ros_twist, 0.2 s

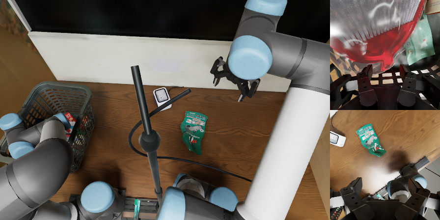R 276 -203 576, 0 0 -100, -66 -75 0, 85. L 183 595 110, -16 -4 -99, -14 -99 7, 52. Camera -145 -12 1081, 55 2 -83, 5 -100 1

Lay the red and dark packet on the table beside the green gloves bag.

right_twist: {linear: {x: 0.000, y: 0.000, z: 0.000}, angular: {x: 0.00, y: 0.00, z: 0.00}}
right_gripper: {position: 0.085}
left_twist: {linear: {x: -0.017, y: -0.005, z: -0.090}, angular: {x: -0.04, y: 0.08, z: 0.01}}
left_gripper: {position: 0.052}
